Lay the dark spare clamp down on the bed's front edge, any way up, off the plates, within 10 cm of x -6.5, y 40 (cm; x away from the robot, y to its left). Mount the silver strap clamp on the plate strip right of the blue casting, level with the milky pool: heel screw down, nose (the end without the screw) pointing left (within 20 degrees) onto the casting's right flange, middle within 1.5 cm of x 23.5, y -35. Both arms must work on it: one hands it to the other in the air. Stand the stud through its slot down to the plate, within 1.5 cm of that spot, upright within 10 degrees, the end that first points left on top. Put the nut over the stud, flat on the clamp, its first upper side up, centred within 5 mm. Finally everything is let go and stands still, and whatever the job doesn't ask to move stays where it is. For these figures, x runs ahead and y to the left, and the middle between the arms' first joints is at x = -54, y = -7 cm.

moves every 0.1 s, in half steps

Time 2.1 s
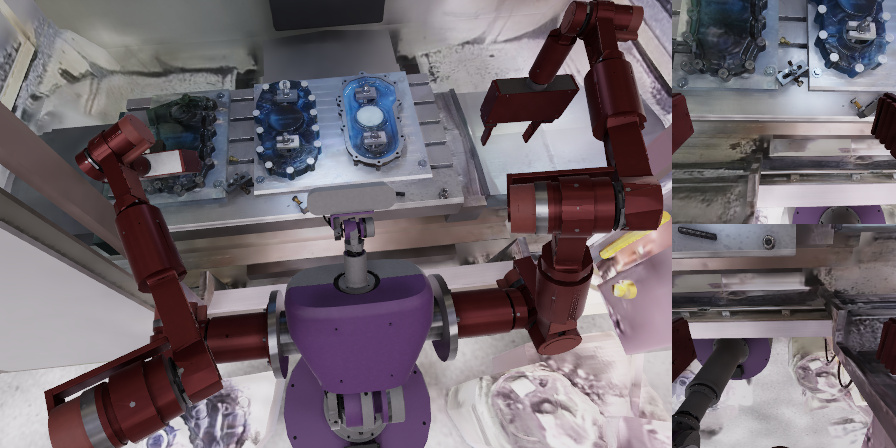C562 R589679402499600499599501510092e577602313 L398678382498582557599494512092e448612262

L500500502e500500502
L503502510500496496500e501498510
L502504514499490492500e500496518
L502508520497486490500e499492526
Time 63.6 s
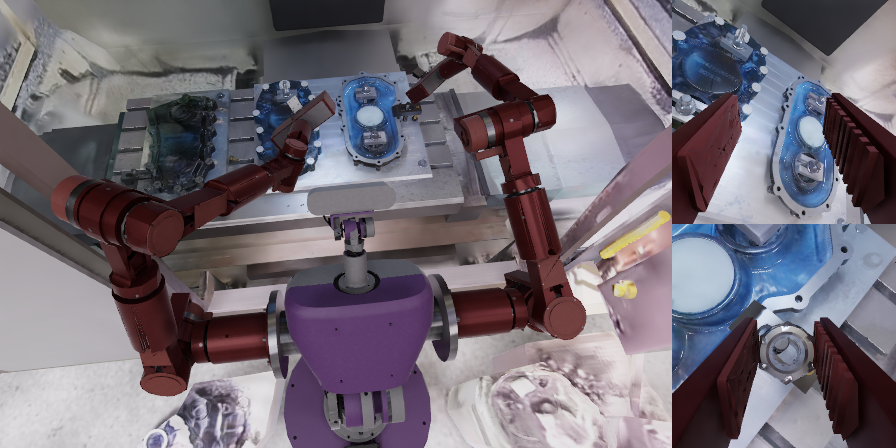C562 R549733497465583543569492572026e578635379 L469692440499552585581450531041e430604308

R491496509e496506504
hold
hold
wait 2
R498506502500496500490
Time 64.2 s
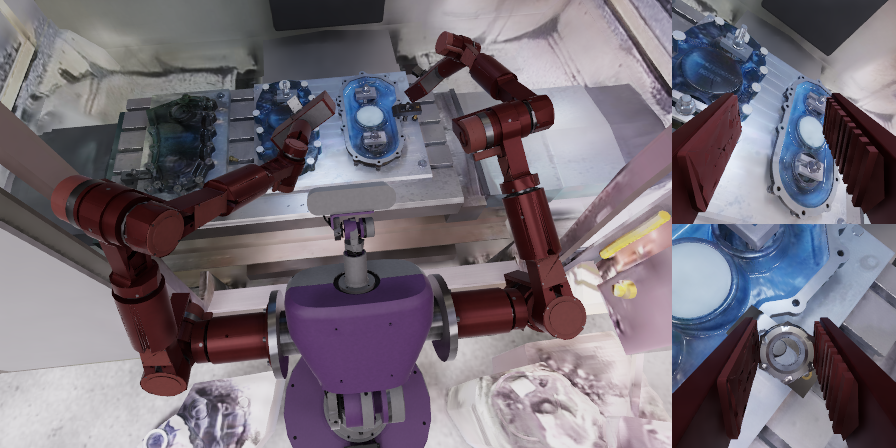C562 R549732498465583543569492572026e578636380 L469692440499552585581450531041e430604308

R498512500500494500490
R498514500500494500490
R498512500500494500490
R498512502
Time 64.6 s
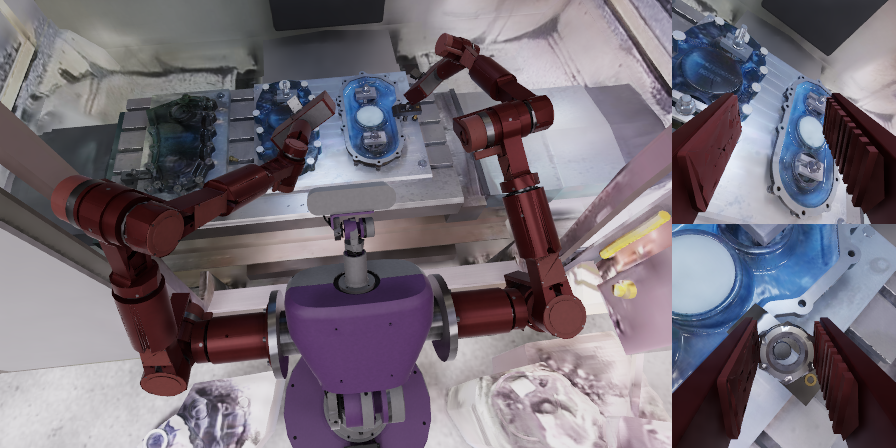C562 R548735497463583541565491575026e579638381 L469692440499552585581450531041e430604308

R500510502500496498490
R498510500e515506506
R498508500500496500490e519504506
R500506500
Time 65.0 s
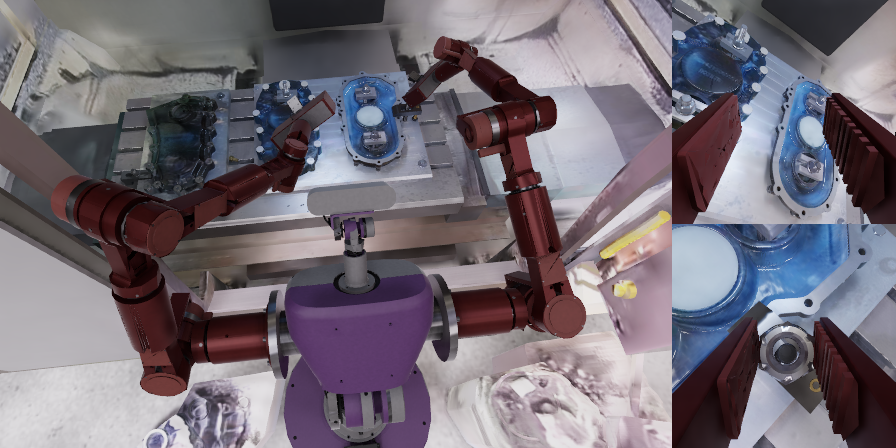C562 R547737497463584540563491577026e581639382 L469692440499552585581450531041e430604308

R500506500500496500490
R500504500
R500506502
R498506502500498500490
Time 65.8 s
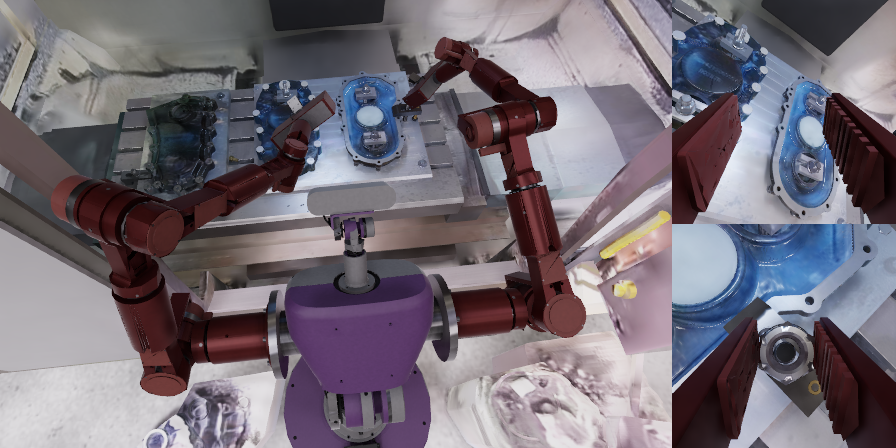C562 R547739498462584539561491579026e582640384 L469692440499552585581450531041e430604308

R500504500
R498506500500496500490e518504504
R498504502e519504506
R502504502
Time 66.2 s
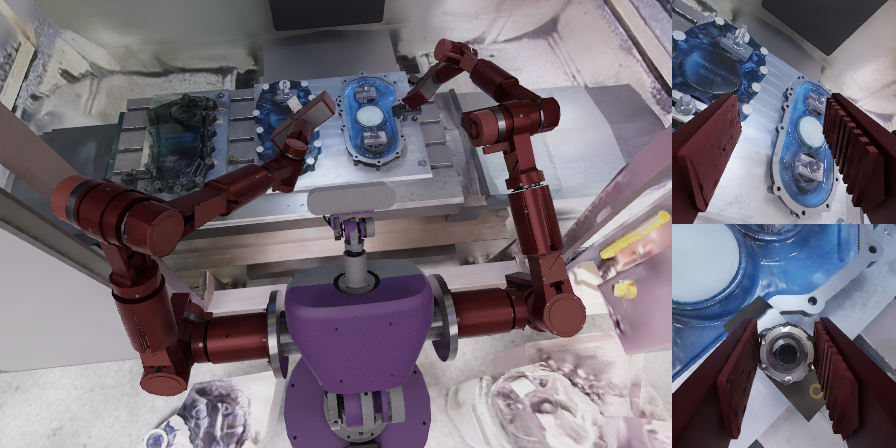C562 R546740498461584538559490580026e584641384 L469692440499552585581450531041e430604308

R500504500
R500504500500498500490
hold
hold
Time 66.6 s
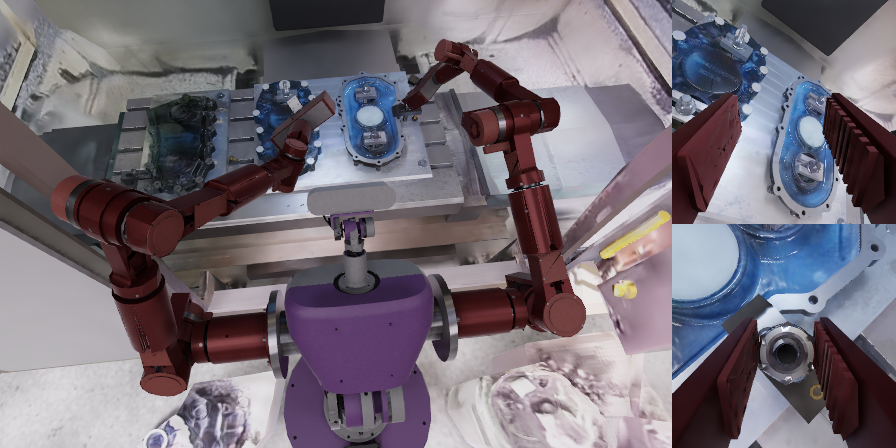C562 R547741498461584538558491581026e585642385 L469692440499552585581450531041e430604308

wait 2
R500502500
R502504500500496500490
R504504500
R502504500500498500490
R500504500500496500490
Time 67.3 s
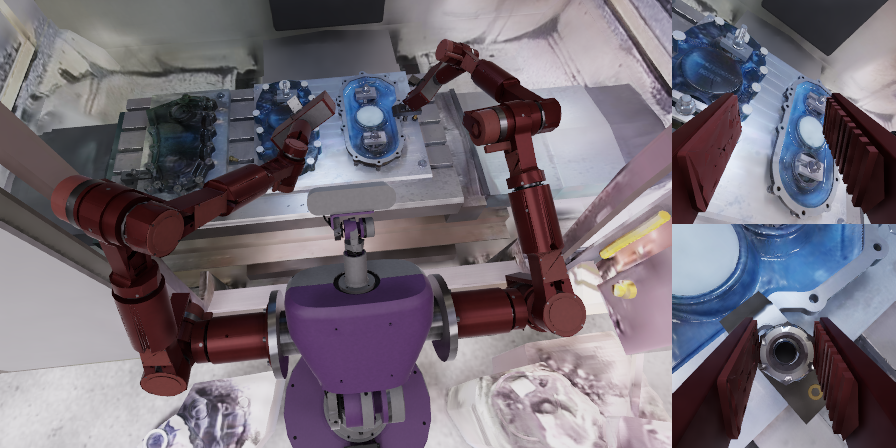C562 R547742498460584537556490582026e585642385 L469692440499552585581450531041e430604308

R500506500
R502506500500498500490
R500506500
R500506500500498498490
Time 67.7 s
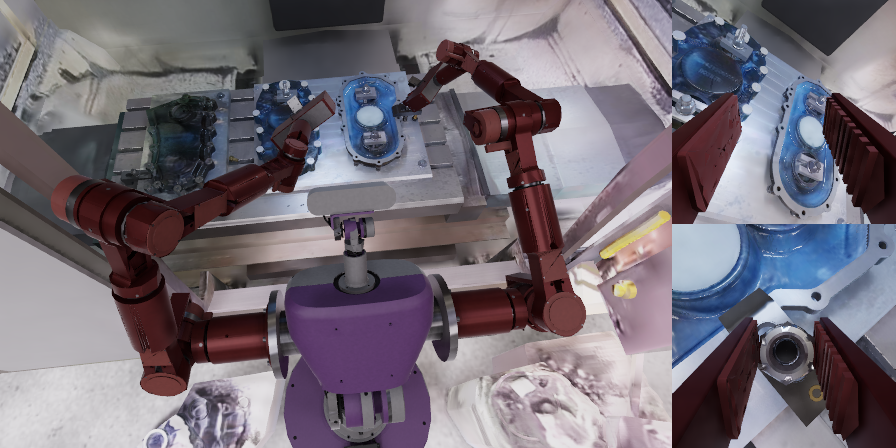C562 R547743498460584536555491583026e586643386 L469692440499552585581450531041e430604308

R500504500
R500504500500496500490
R500504500e513506506
R500506500
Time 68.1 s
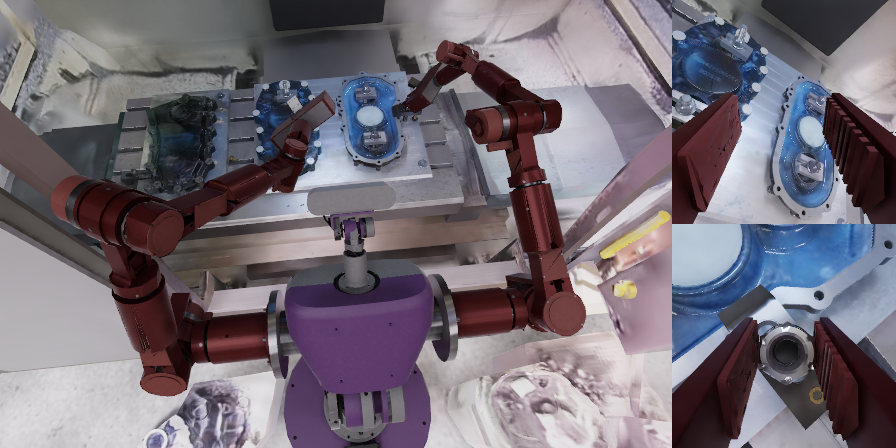C562 R547744498459584535553490584026e587644387 L469692440499552585581450531041e430604308

hold
hold
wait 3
R500504500492500499490
R500506502484500498490
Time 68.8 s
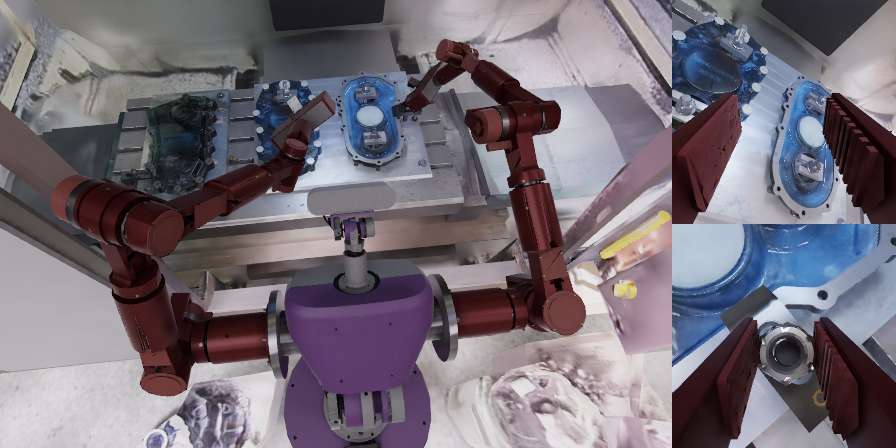C562 R547744498459585532553494585026e587646388 L469692440499552585581450531041e430604308

R502510502484500498490
R502512502486500498490
R500516500492500499490
R500518500
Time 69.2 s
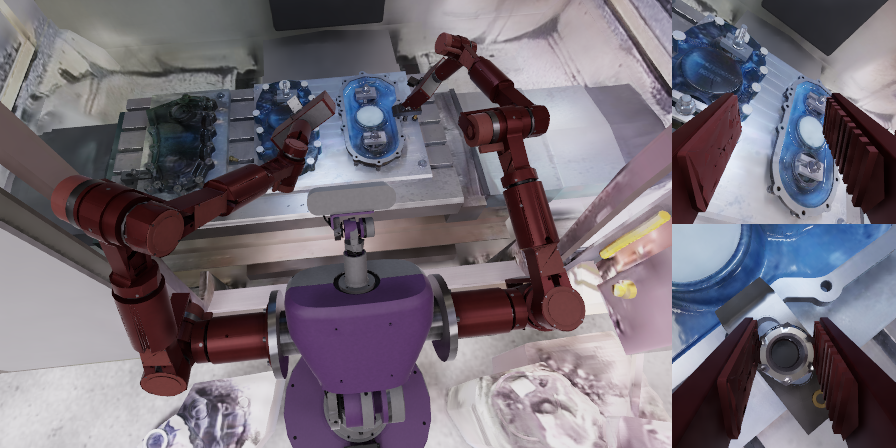C562 R547746498460588525553500585026e586653392 L469692440499552585581450531041e430604308

R500514500
R500510500
R500504500500500500514
R500502500500500500514
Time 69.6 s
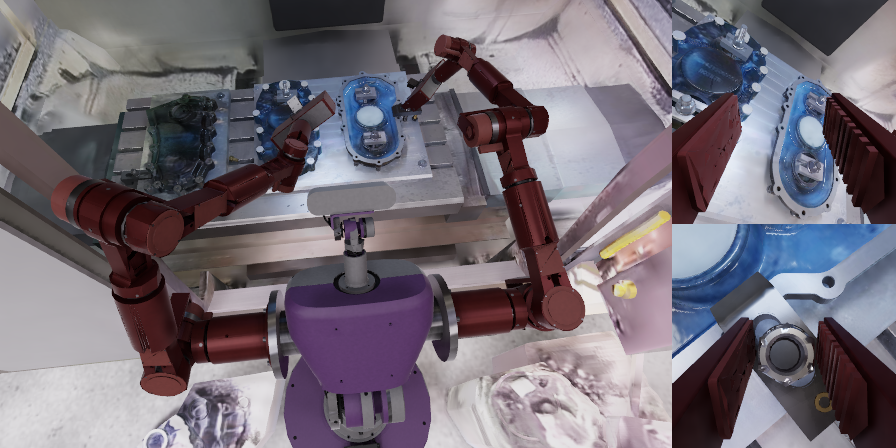C562 R547748498460588525553500585030e586654392 L469692440499552585581450531041e430604308

R500502500500500500508
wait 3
R500490500
R500478500
R500476498
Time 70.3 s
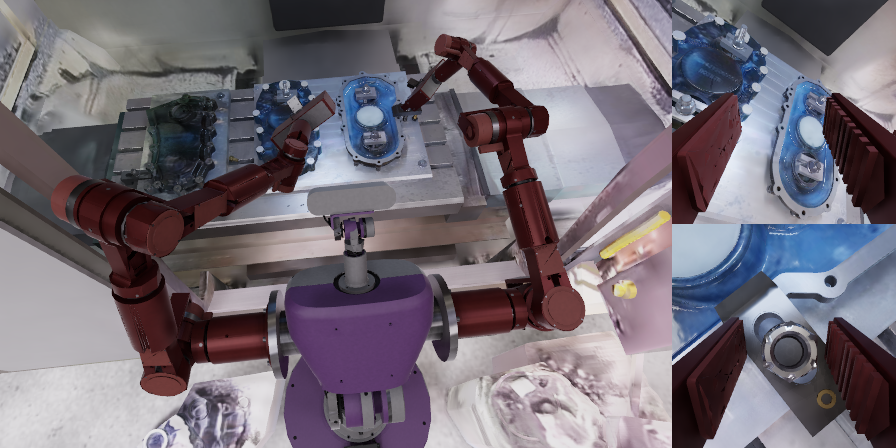C562 R547747498460588525553500585039e586653392 L469692440499552585581450531041e430604308

R500472500
R500472502
R500474502
R500474500
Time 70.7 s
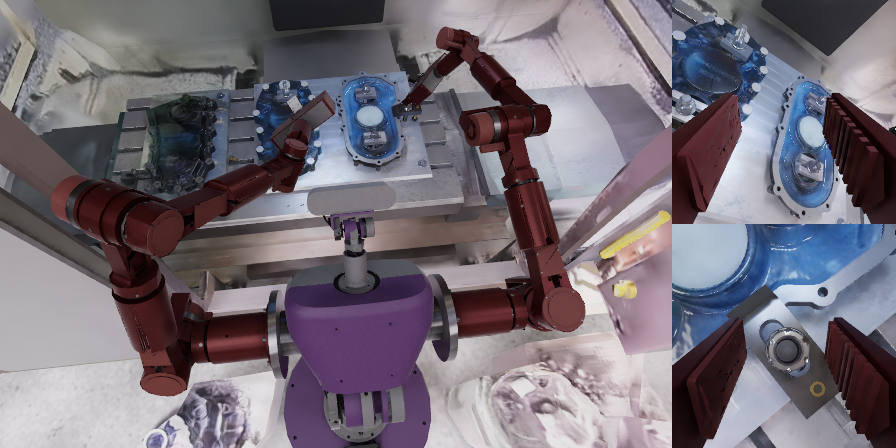C562 R547741498460588525553500585039e586651391 L469692440499552585581450531041e430604308

R500474500
R500474500
R500474500
R500474500
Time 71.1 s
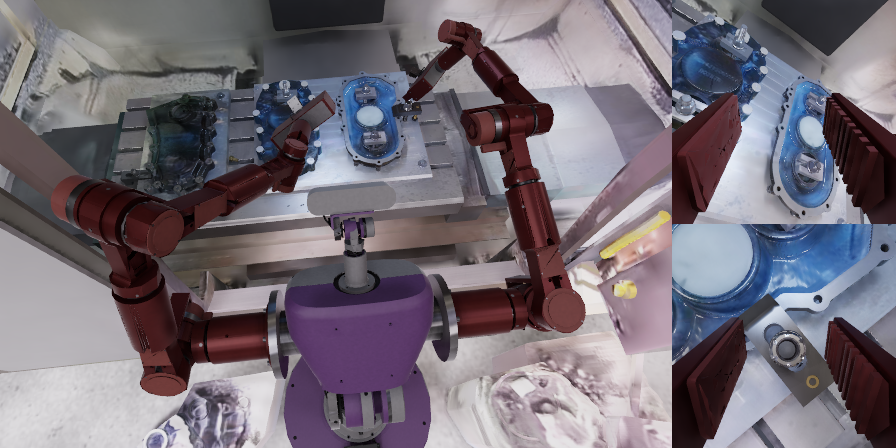C562 R547736498460588525553500585039e586649390 L469692440499552585581450531041e430604308

R500474500
R500484500
R500494502
hold
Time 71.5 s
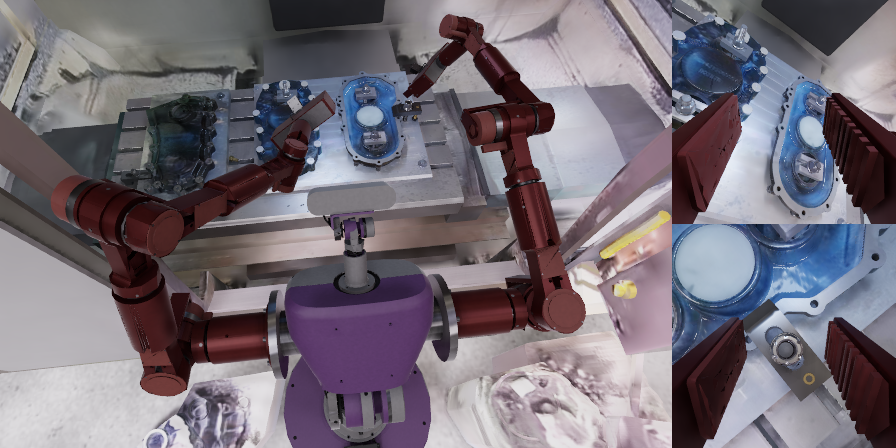C562 R547733498460588525553500585039e586649389 L469692440499552585581450531041e430604308

hold
hold
hold
hold
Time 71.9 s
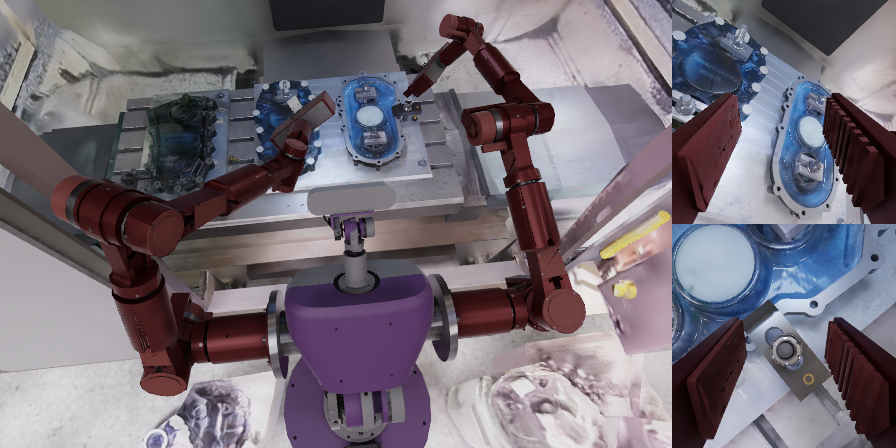C562 R547732498460588525553500585039e586649389 L469692440499552585581450531041e430604308

hold
hold
hold
hold
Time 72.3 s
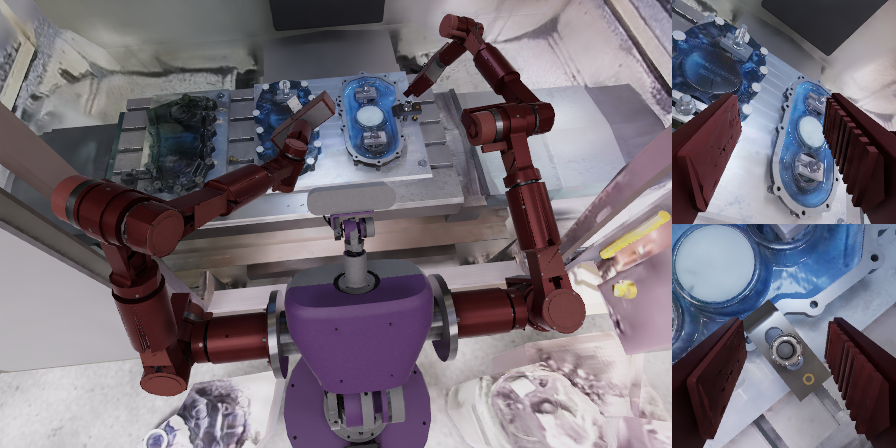C562 R547732498460588525553500585039e586649389 L469692440499552585581450531041e430604308

hold
hold
hold
hold
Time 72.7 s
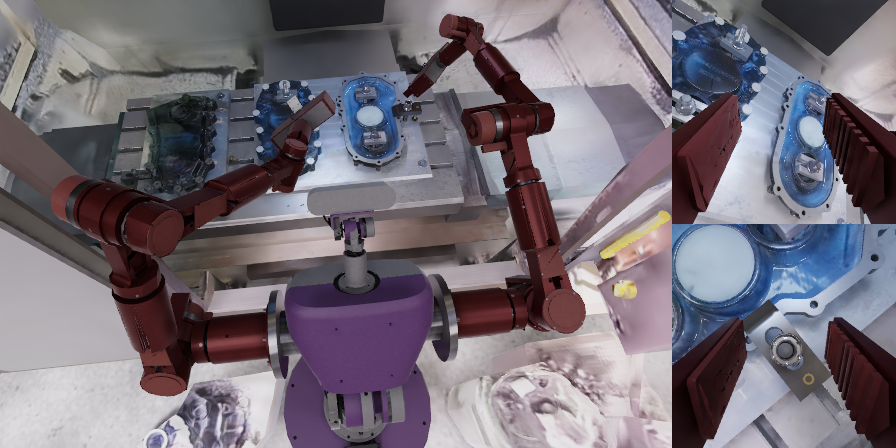C562 R547732498460588525553500585039e586649389 L469692440499552585581450531041e430604308

done
